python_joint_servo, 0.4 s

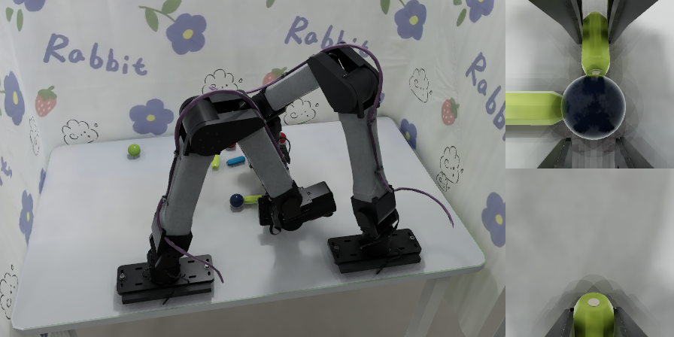R joints 35 111 67 -47 0 35, 271 -42 18, -1 -1 -100, -1 -100 1, 18. L joints -81 108 42 -12 -54 -75, 178 -39 22, 81 0 -58, 0 -100 -1, 22. Camera -660 162 864, 75 -13 -65, -17 -99 0
right.servo_j([0.612, 1.938, 1.167, -0.813, 0.003, 0.618])
right.gripper.move(0.018)
left.servo_j([-1.417, 1.891, 0.741, -0.216, -0.935, -1.303])
left.gripper.move(0.022)

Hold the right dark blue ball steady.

right.servo_j([0.629, 1.921, 1.147, -0.807, 0.002, 0.636])
right.gripper.move(0.004)
left.servo_j([-1.407, 1.893, 0.738, -0.201, -0.932, -1.285])
